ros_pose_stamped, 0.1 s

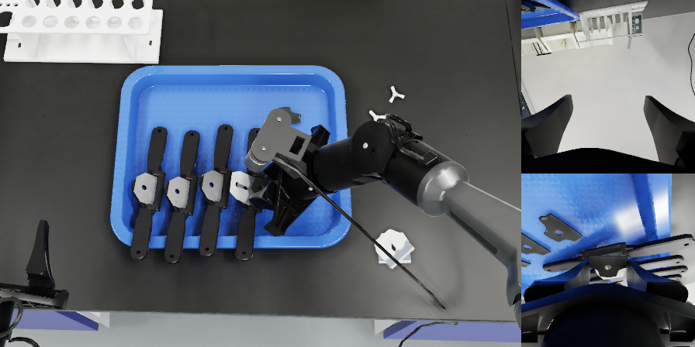R 275 -7 57, 11 57 -81, -90 40 16, 42. L 184 298 166, 100 -9 -3, 9 99 12, 86. Camera -3 0 846, 35 0 -94, 1 -100 0
right_pose: {position: {x: 0.2748, y: -0.0074, z: 0.0573}, orientation: {x: -0.499, y: 0.811, z: 0.226, w: 0.205}}
right_gripper: {position: 0.0422}
left_pose: {position: {x: 0.1836, y: 0.2978, z: 0.1661}, orientation: {x: 0.075, y: 0.715, z: 0.011, w: 0.695}}
left_gripper: {position: 0.0856}

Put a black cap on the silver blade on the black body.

right_pose: {position: {x: 0.2802, y: 0.0059, z: 0.0665}, orientation: {x: -0.554, y: 0.753, z: 0.273, w: 0.229}}
right_gripper: {position: 0.0380}
